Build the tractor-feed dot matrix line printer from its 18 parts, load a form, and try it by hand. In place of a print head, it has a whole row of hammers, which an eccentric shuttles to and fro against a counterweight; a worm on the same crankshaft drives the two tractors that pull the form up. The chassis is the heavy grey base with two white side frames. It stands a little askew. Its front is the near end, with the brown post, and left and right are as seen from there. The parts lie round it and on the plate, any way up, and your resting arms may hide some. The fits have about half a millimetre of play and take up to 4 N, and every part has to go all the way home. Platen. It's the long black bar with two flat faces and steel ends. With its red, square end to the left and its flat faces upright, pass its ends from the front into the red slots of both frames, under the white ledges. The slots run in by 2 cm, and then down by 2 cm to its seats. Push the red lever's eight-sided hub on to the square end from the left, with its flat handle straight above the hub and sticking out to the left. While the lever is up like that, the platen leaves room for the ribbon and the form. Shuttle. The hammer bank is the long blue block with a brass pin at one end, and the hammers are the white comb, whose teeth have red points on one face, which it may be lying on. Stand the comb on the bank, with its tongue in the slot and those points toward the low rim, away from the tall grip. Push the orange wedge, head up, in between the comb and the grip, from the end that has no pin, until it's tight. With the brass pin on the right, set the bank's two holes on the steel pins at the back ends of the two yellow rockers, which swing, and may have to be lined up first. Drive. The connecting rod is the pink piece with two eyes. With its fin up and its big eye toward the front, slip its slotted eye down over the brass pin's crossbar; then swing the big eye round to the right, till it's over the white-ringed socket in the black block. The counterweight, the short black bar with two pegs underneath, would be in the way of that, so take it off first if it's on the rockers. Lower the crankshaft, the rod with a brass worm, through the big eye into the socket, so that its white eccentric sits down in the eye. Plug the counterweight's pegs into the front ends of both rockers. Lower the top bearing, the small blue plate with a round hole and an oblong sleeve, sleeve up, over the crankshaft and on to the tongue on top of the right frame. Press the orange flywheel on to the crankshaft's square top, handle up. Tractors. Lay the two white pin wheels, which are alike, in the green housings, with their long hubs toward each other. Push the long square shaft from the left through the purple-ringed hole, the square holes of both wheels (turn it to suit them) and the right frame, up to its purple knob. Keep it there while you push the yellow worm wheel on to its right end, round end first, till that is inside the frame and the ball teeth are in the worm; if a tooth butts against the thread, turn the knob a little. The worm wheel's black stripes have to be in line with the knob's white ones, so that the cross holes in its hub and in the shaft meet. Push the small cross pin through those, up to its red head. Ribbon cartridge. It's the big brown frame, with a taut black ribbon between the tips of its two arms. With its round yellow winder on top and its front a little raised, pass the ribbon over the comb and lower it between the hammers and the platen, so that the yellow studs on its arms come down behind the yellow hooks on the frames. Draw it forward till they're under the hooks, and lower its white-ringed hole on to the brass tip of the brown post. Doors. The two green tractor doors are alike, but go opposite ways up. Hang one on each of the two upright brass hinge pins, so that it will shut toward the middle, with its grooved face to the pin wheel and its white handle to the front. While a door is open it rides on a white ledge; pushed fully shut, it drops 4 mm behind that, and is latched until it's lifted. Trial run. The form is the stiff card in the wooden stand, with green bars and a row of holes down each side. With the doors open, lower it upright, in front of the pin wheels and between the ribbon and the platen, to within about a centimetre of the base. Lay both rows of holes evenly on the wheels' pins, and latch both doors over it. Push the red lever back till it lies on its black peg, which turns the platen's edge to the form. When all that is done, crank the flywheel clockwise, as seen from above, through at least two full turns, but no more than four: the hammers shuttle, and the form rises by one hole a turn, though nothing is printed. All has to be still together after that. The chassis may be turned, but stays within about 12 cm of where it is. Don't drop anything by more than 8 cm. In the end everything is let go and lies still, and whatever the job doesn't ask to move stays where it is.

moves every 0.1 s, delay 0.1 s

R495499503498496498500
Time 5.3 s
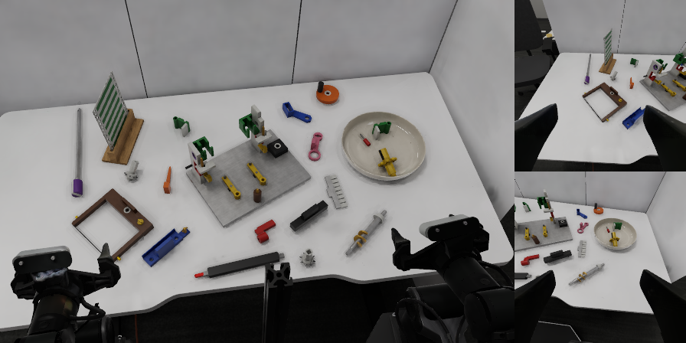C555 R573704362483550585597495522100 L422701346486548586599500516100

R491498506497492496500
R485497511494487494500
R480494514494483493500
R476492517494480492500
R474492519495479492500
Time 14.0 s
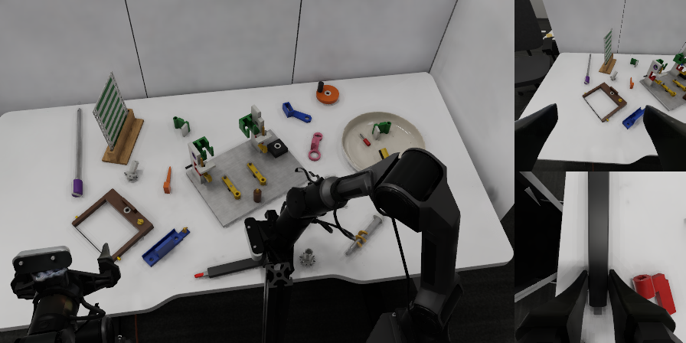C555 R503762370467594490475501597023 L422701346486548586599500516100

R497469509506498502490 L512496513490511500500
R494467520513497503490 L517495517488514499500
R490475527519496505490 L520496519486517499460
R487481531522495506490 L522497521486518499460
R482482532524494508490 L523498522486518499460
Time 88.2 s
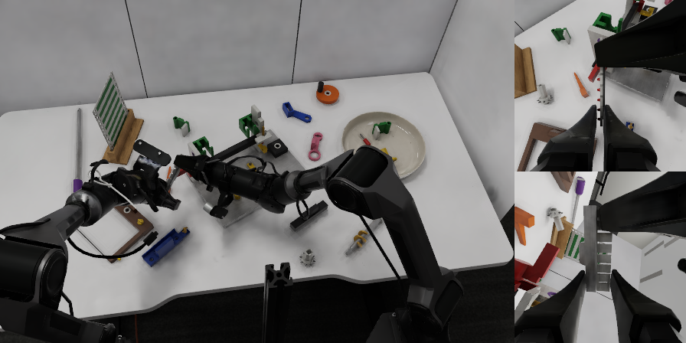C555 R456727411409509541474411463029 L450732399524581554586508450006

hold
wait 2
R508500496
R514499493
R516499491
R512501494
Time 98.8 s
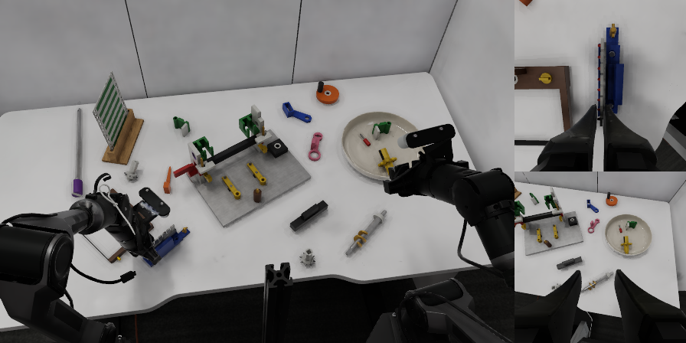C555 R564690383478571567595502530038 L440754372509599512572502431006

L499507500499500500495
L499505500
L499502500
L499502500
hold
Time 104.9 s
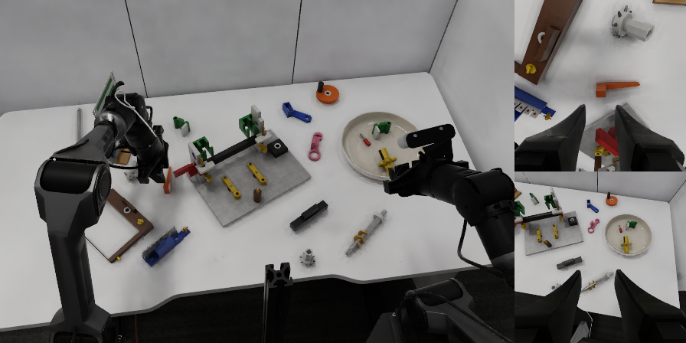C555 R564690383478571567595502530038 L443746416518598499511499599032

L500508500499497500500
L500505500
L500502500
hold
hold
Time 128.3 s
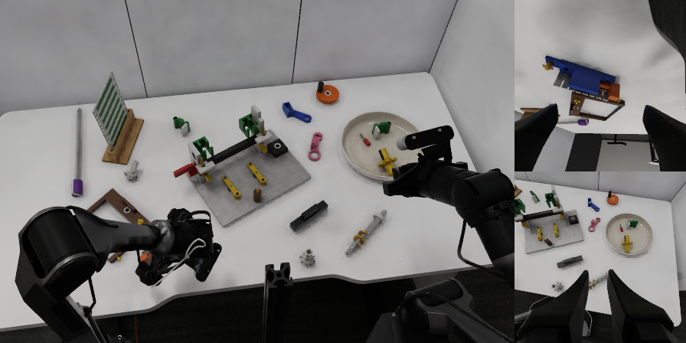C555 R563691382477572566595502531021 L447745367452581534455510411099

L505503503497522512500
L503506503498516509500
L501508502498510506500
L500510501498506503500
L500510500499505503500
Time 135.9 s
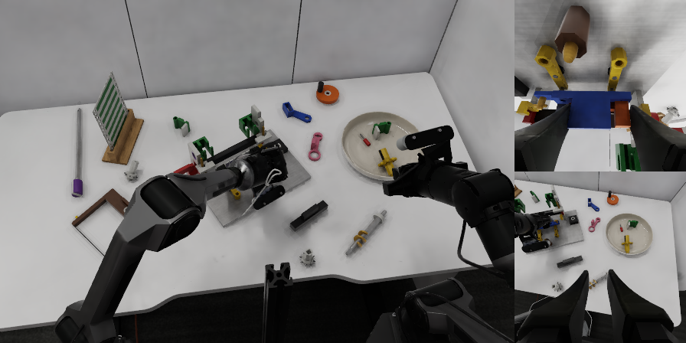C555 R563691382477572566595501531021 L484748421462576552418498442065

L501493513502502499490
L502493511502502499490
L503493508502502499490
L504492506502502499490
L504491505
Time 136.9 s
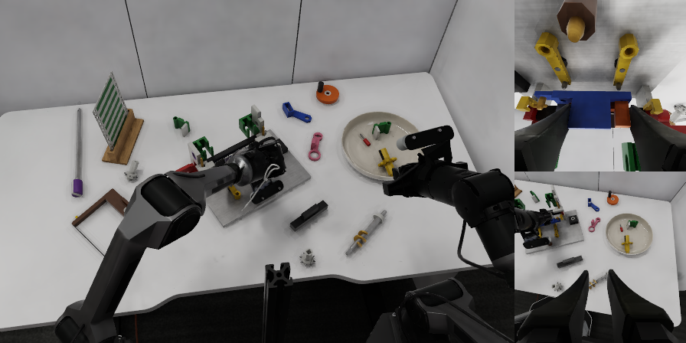C555 R563691382477572566595501531021 L484748424463576553417499444065

L501497501
L500497501
L500498500
hold
hold
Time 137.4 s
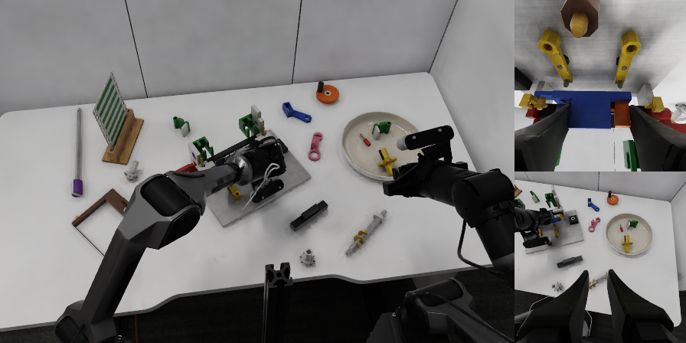C555 R563691382477572566595501531021 L484747425463576554417500444065

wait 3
L501502498
L502504496499501500490
L502506495
L502505495
L502504496
L502503496
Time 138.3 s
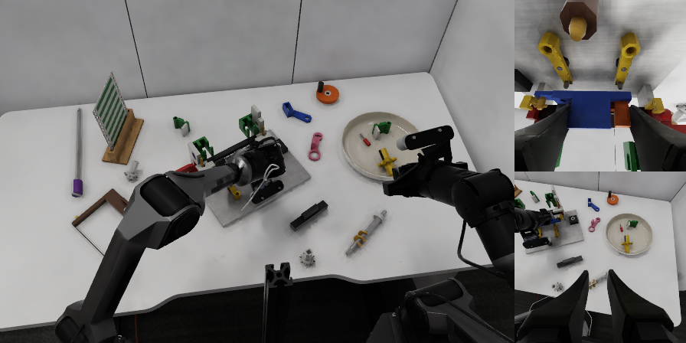C555 R563691382477572566595501531021 L484747424464576554417500445065

L502503496
L502503497
L502503497
L501502497
L500502498
L500502499
hold
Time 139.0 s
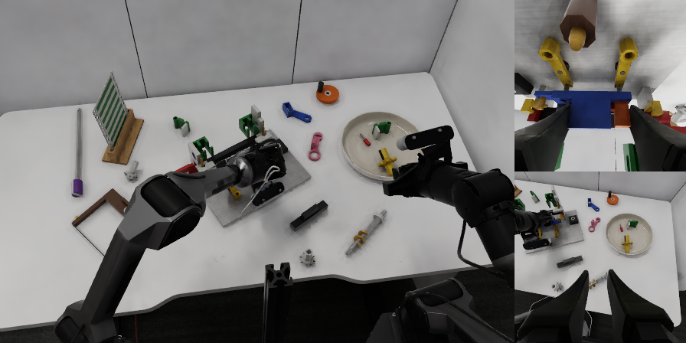C555 R563691382477572566595501531021 L484748423464576554416499445065

hold
L498501501499499500490
L497501503
L497501503
L497501503
L497503502
L497505501
L498506501
L499507500
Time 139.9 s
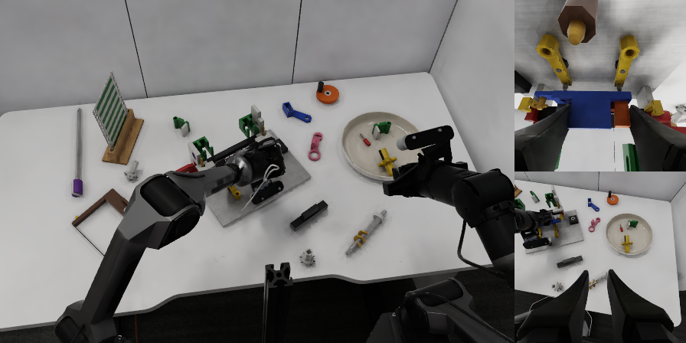C555 R563691382477572566595501531021 L484748424464576554417499444065

L500507500
L500507500
L499505500
L499504500
L498503500
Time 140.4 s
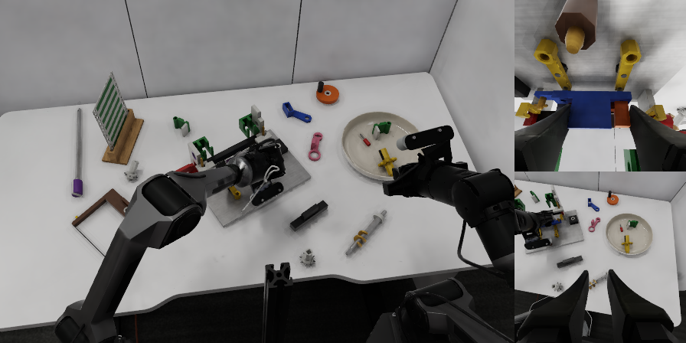C555 R563691382477572566595501531021 L484750424464576553417499445065

L498503500
L498503500
L499503499
L499503499
L499503499
L499503500
L499502500
hold
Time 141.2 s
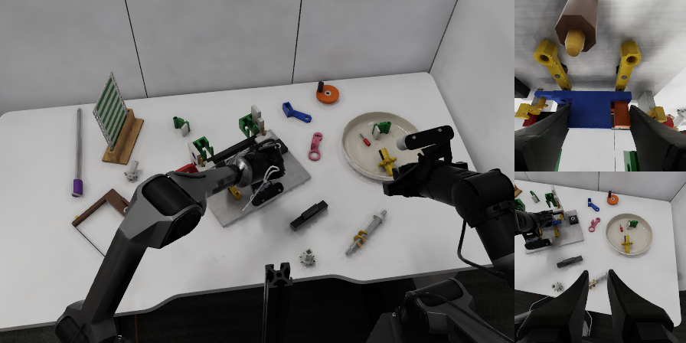C555 R563691382477572566595501531021 L484750424464577553417500445065

hold
hold
hold
hold
L500498500
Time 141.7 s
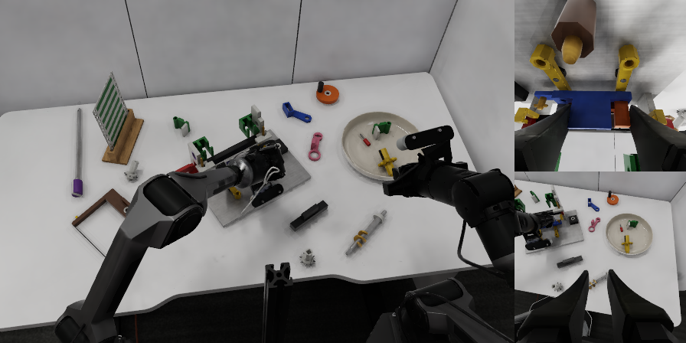C555 R563691382477572566595501531021 L484751424464577553417499445065

L500498500
L501501500
L502503499
L503504499
L502504500
L502502500
L502502500
L501502500
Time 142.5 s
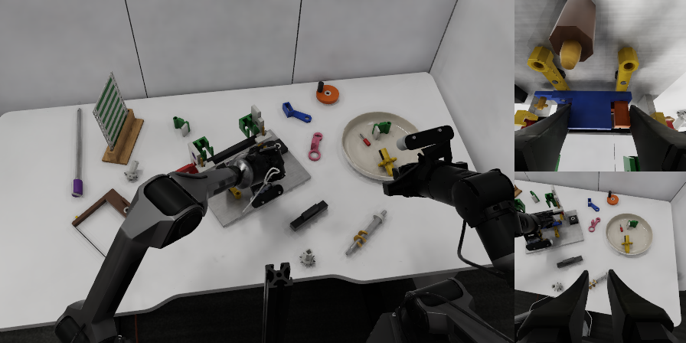C555 R563691382477572566595501531021 L484752424464577553417499444064

L502501500
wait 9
L498500499
L497499498
L495499498
L493499498500499499490
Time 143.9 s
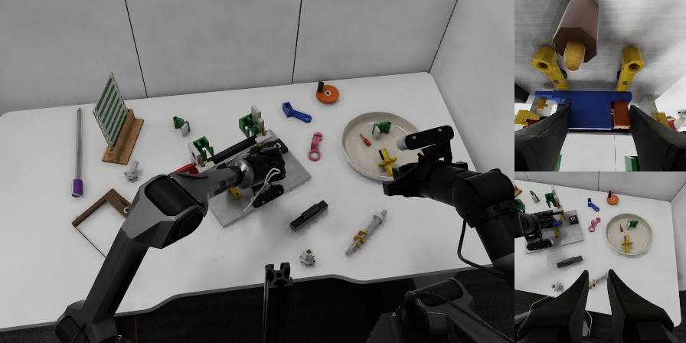C555 R563691382477572566595501531021 L484752424464576553417499445064

L494499499
L495499499
L496499500
L497500500
L497499500
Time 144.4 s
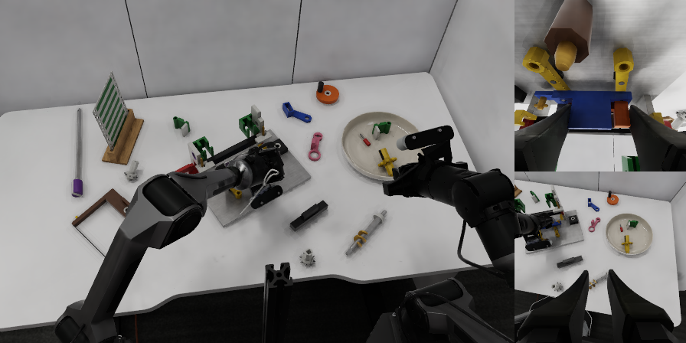C555 R563691382477572566595501531021 L484752423464576553417499444064

L497499500
L497499500
hold
hold
hold
hold
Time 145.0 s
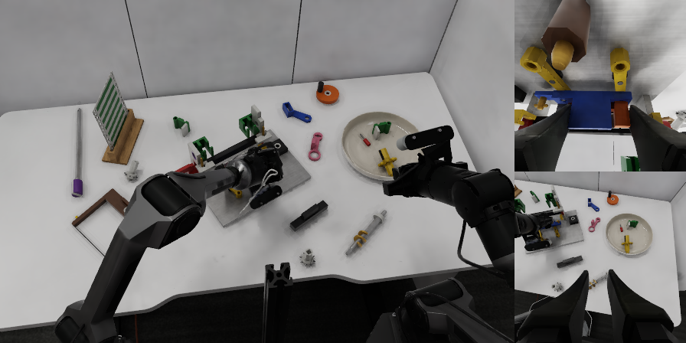C555 R563691382477572566595501531021 L483752423464577553417500445064

R499501511498503501500 L500500500
R497502522495506501500
R495504535494509501500 L500500500500500500514
R494503542494512501500 L500500500500500500509
R494502539496510501500 L500500500500500500507
R492505538496510501500 L505493495
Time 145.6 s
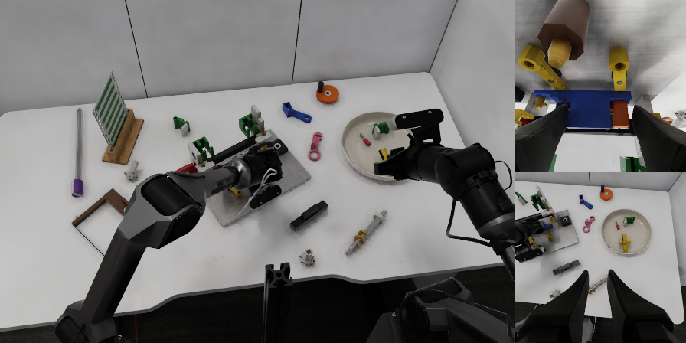C555 R563693390483576562597503523021 L483752423464577553417500444073

R490508539496509501500 L510486489
R489509538496509501500 L512482486
R488511539497509500500 L513474489500502499500
R486514539497509500500 L512468494501502498500
R486514538498508500500 L511465498501503498500
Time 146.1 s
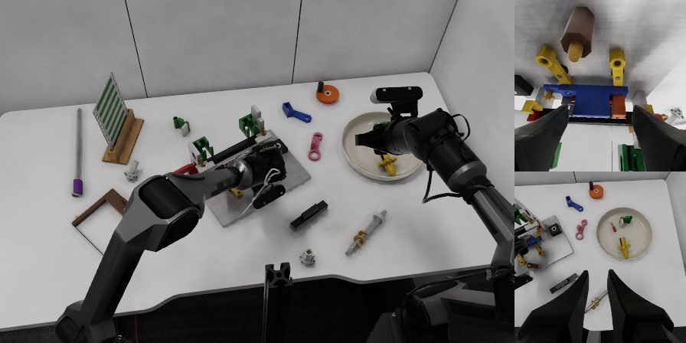C555 R559699405491581558599504509021 L485748421464577553417501444073

R485517536498508500500 L504462501502500495500
R483520535498507500500 L498461501502497493500
R483521534498507500500 L493461502503494492500
R482523533499506500500 L488464501503492491500
R481524532499506500500 L483468500503490490500
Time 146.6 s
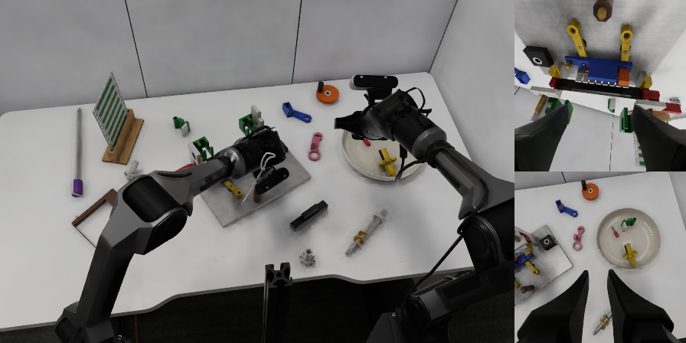C555 R554708419498584554600503498021 L487734421470578555419510442073

R481525531499506500500 L482471498502488489500
R480527529499506500500 L481476496502488489500
R480529527500505499500 L480479495501488490500
R479530526500505499500 L480480494501488490500
R479531524500504500500 L481481494502488490500
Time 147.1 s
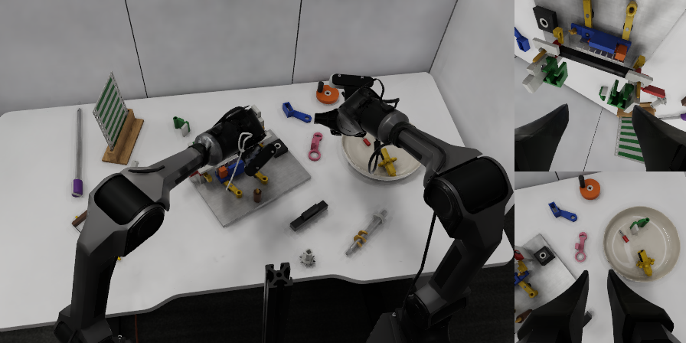C555 R546722432505586551599501489021 L478721422474580554433525430073

R480532522500504500500 L481481493502487490500
R480533520500504500500 L481482493502487490500
R485522514 L488488494501491493500
R485523513500503500500 L487488493501491492500
R484526513 L485487492501490491500
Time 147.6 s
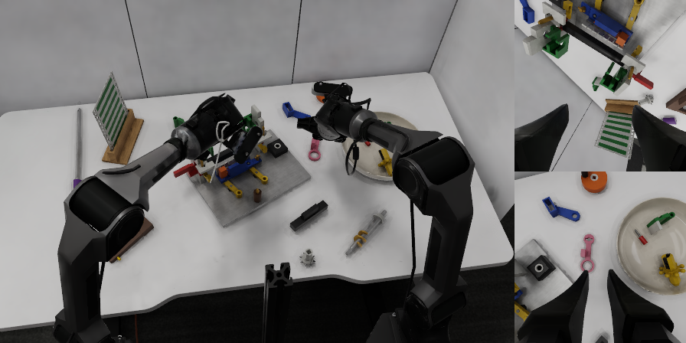C555 R540735439508587549599500484021 L471714420476581553449536422073

R482530514500503501500 L483485491501489490500
R482532512 L479481490502486488500
R483531511500503500500 L476480488503484486500
R488519507 L475479486503482485500
R492508504 L474479484503482484500
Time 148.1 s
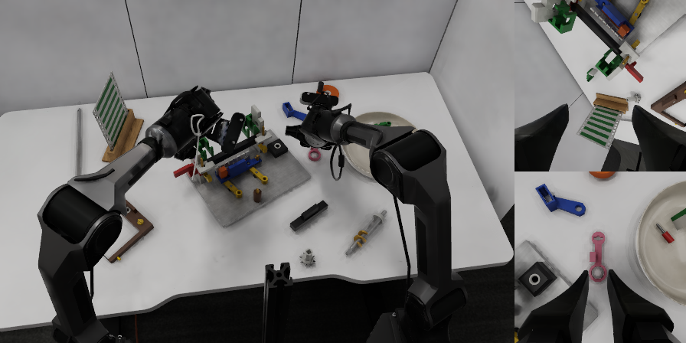C555 R535748443510587548598500480021 L463707417479583552470545416073

R495500503 L475480483503482484500
R496497503 L476481482503482484500
R497498502 L477483482503482484500
R497499502 L478484482503482484500
R498499501 L479485481503482484500
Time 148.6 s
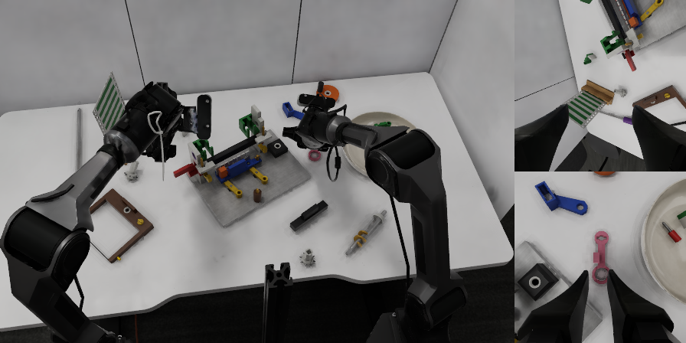C555 R533750443510587548598500480021 L452699410483584551503552415073

L480485480504482483500
L481486479504482483500
L482486479504482483500
L484487479505482483500
L484487479505482483500
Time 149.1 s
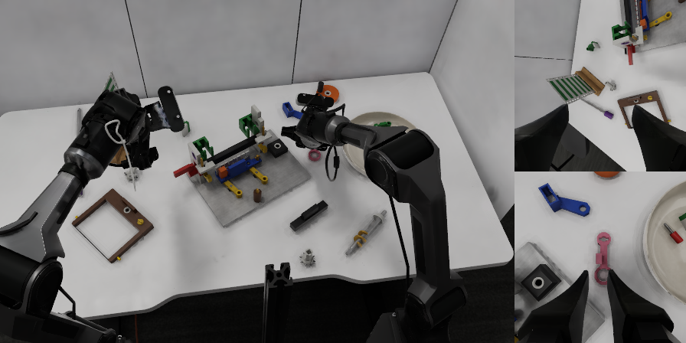C555 R533749444510587549598500480021 L442693401488585552537552423073

L485488479505482483500
L486489479505483483500
L488490478505483483500
L489490478506483483500
L490491478506483483500
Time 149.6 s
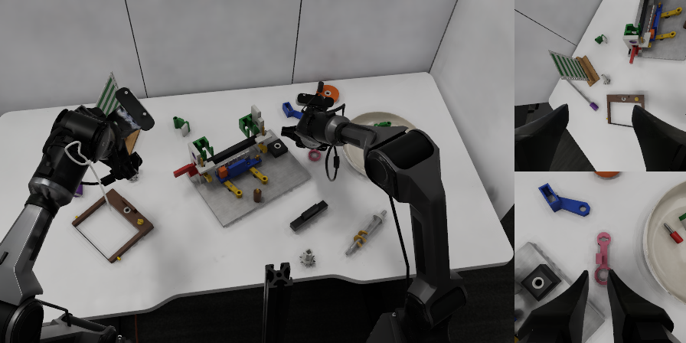C555 R533749444510587549598500480021 L435688392493583555566545440073

L491492478506483482500
L492493478506483482500
L493494478506483482500
L494495478507484482500
L494496479507484482500
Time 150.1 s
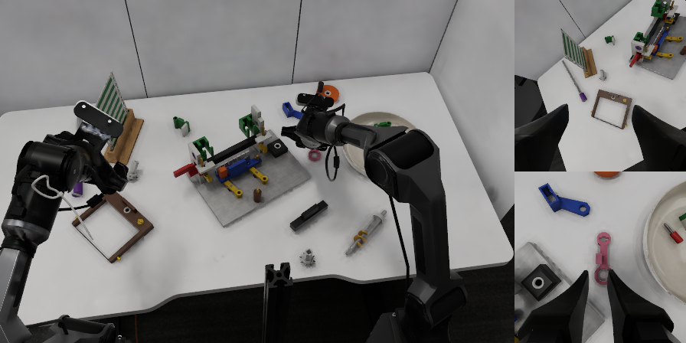C555 R533749444510587549598500480021 L430686382497581559586533460073

L496497479507484482500
L497498479507484482500
L498501481506485483500
L499502484506487485500
L501502489505490488500
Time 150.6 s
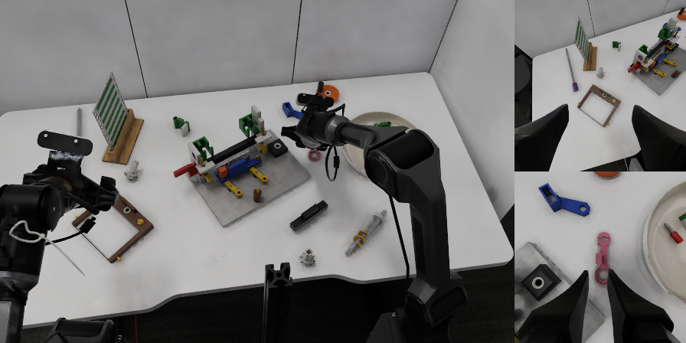C555 R533749444510587549598500480021 L427686371500575566598511487073

L501503494504494492500
L501505498503497495500
L502505500503498497500
L502505501503499498500
L501504501503499498500
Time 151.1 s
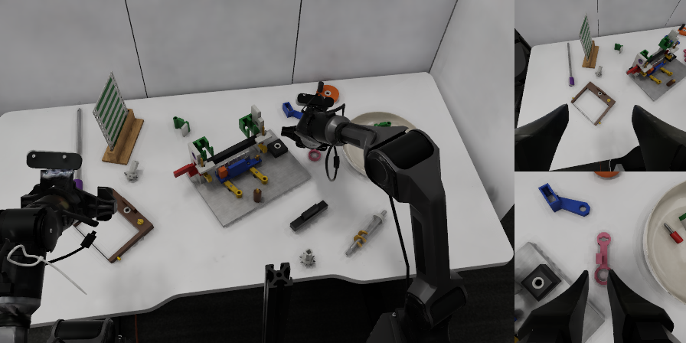C555 R533749444510587549598500480021 L426688368501573568600502496073

L500504501503499498500
L500502501
L502499502
L502497502
L502497503
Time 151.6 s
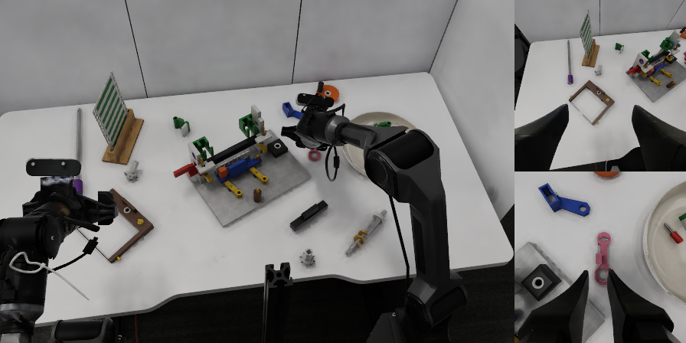C555 R533749444510587549598500480021 L426691367501572569600499499073

L502497503
L502497503
L500497502
hold
hold
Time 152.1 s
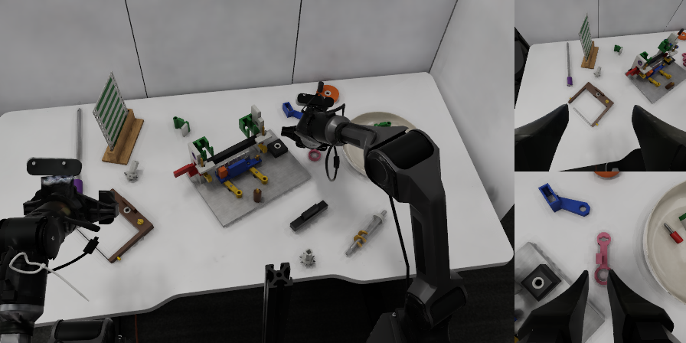C555 R533749444510587549598500480021 L427691368502571570600499498073

hold
hold
R502507504
R504513508499501500500
R505513508
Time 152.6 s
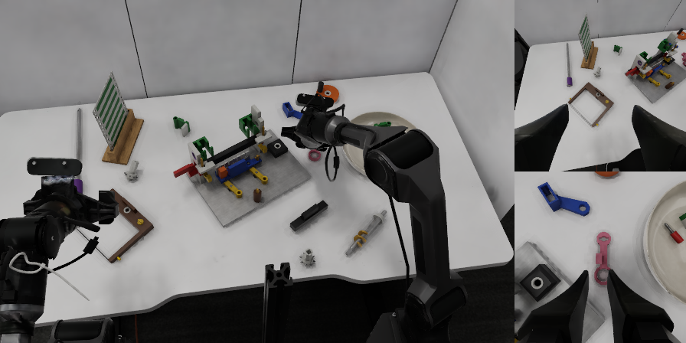C555 R533750444510587548598500480021 L427691368502571570600500497073

R504512509
R503510509
R502509509
R501506508
R502505508
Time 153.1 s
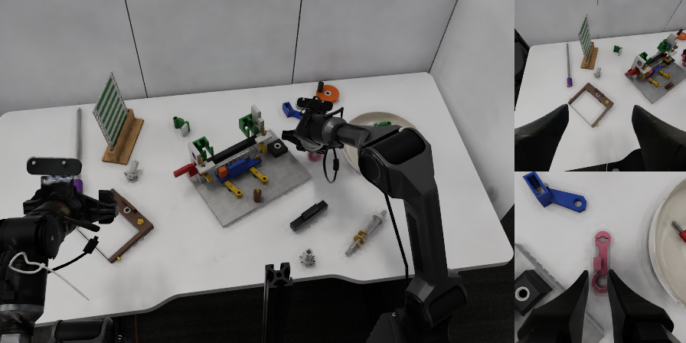C555 R534756446511588547598498480021 L427690368502571571600500497073

R502505508
R502506508
R502506508
R502504506
R501501505
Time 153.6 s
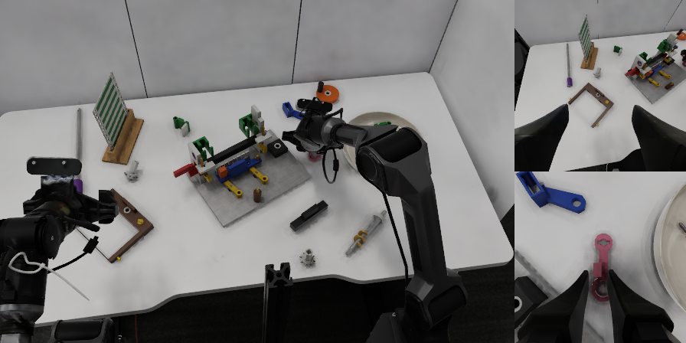C555 R534758447511588547598498480021 L427690368502571571600500497073

R501500504
R501499504
R501499504
R501499504
R501500503
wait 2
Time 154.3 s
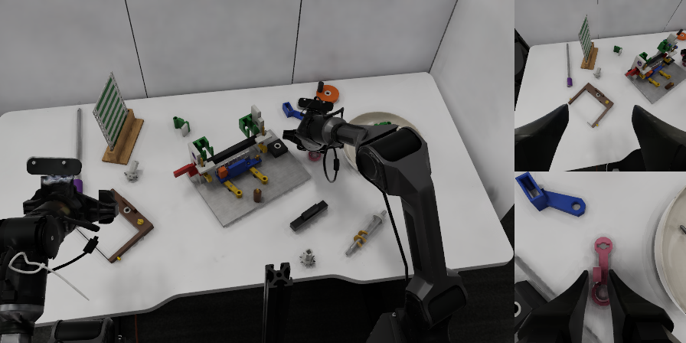C555 R534759448511587547598499479021 L427690368502571571600500497073

hold
hold
R500500500500500500478
R500500500500500500478
R500500500500500500491
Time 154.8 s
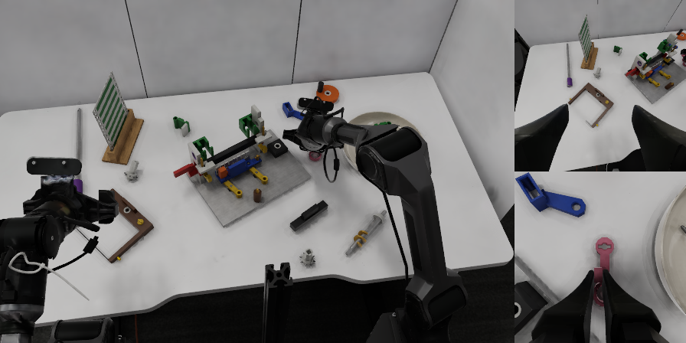C555 R534759449510587548598500479008 L427690368502571571600500497073

R500500500500500500492
R500500500500500500492
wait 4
R503489500
R505477501
R512464498500498500492
R518453495499496500492
R503456483499489499492
R485465471497483499492
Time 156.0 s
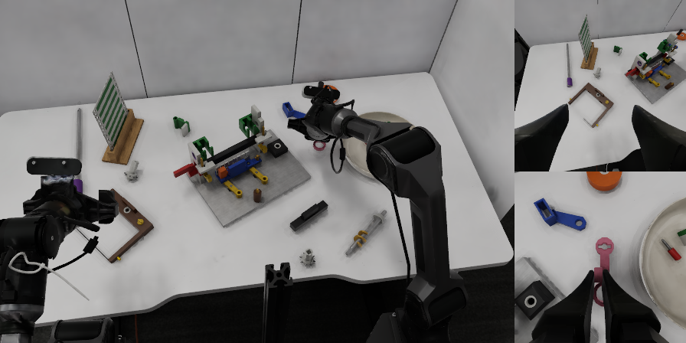C555 R537747450507587549598502483008 L427690368502571571600500497073

R473477464497481499492
R466482463497481499492
R472487469497485499492
R473488470498485499492
R473488467498484499492
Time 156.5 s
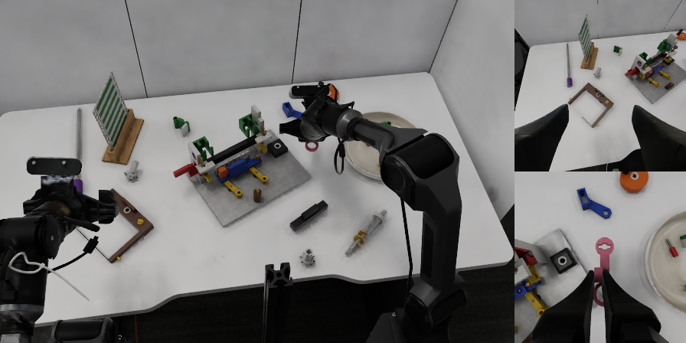C555 R528738440497587549600501505008 L427690368502571571600500497073

R477491470498486499492
R475491468498485499492
R474490465498484499492
R477492469498486500492
R476493467499485500492
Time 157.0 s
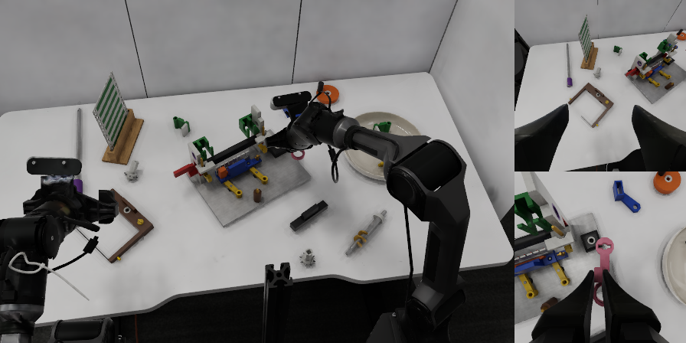C555 R517733429487588546597501525008 L427690368502571571600500497073

R475494465499483500492
R478495470499485500492
R474501474500483501492
R469507477500480501492
R475516491500484501492
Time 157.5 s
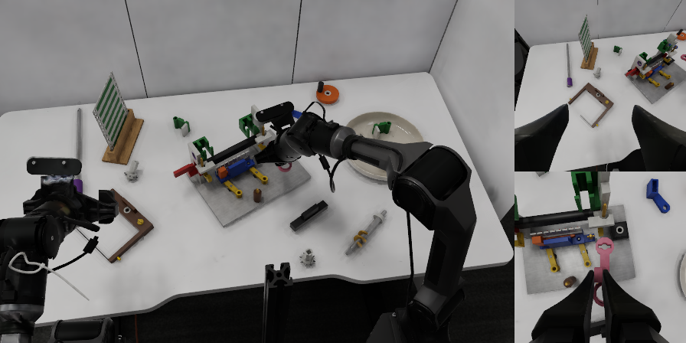C555 R510732420480588543591500542008 L427690368502571571600500497073

R483522503500490501492
R490525510499495501492
R494520513
R496511511
R496507509
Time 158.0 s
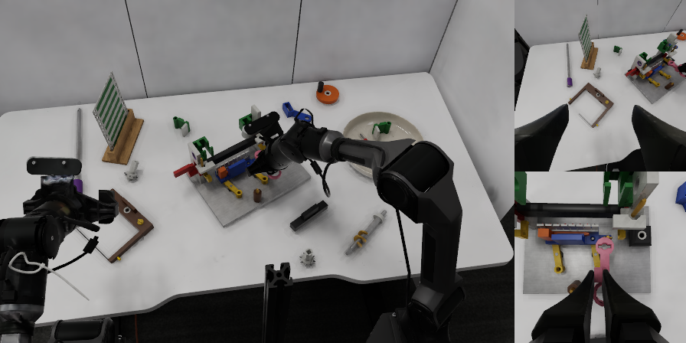C555 R504741420474589539583500555008 L427690368502571571600500497073

R496506508
R496506507
R497506506
R497506506
R497505506
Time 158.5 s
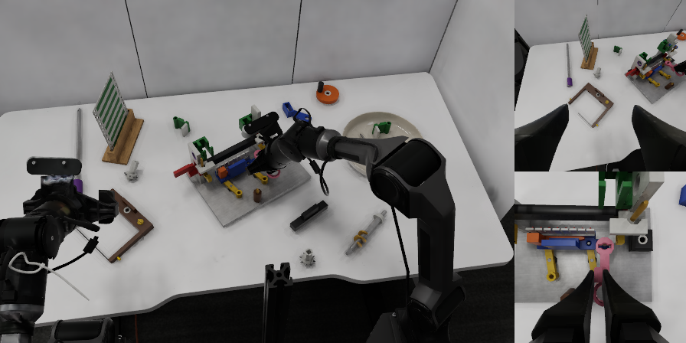C555 R503744423474588538583501555008 L427690368502571571600500497073

R497505506
R498503504
R497501502
R497499501
R497498500
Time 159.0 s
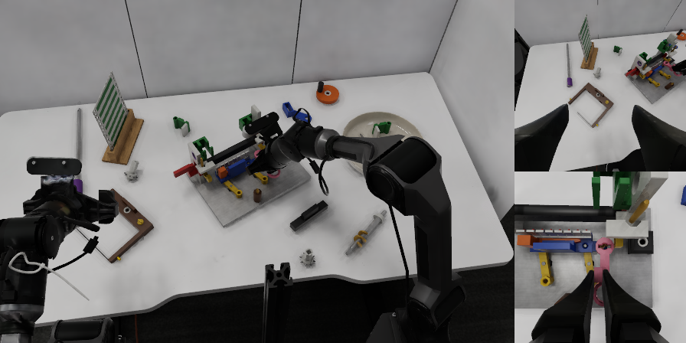C555 R503746425474588538583501555008 L427690368502571571600500497073

R497498500
R497498500
R497498500
R498498500
R499499500
hold
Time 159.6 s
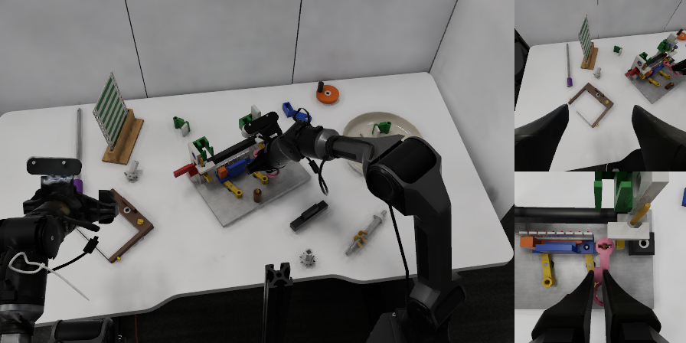C555 R503746425473588538583502555008 L427690368502571571600500497073

hold
R499501499502500500492
R498502498503499500492
R499502498
R501504496
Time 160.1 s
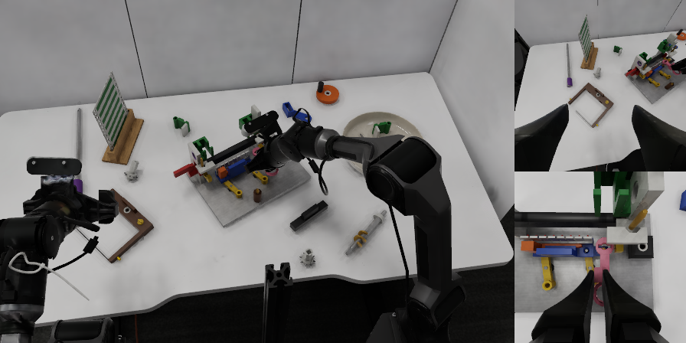C555 R502746426472587541583501555008 L427690368502571571600500497073

R501506495
R501508495
R501509495
R501509495
R502510496
